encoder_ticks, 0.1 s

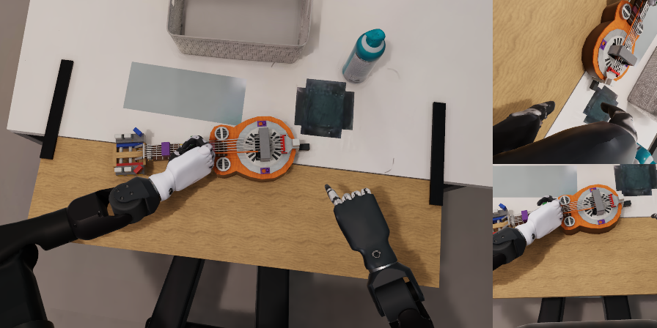R joints -19 -44 8 -30 -50 -4 33, 425 -197 159, 40 32 -86, 67 54 51, 56, tips -17 85 170, -16 160 178, -33 104 137, -39 104 115, -53 104 115. L joints -57 42 -72 -6 90 -3 -11, 515 114 91, 62 24 -75, 19 -97 -15, 14, tips 42 112 146, 41 156 144, 50 116 106, 63 116 91, 86 113 82. Camera 297 -33 1038, 20 3 -98, 14 -99 0
1828,1542,2144,1702,1477,2003,2429,56,-17,85,170,-16,160,178,-33,104,137,-39,104,115,-53,104,115,1403,2529,1228,1977,3068,2015,1920,14,42,112,146,41,156,144,50,116,106,63,116,91,86,113,82

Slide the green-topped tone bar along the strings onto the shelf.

1828,1542,2144,1702,1477,2003,2429,60,-17,85,169,-16,160,178,-33,104,137,-39,104,115,-53,104,115,1397,2506,1222,1982,3068,2007,1899,0,42,111,146,41,157,144,50,116,106,63,116,91,86,113,82
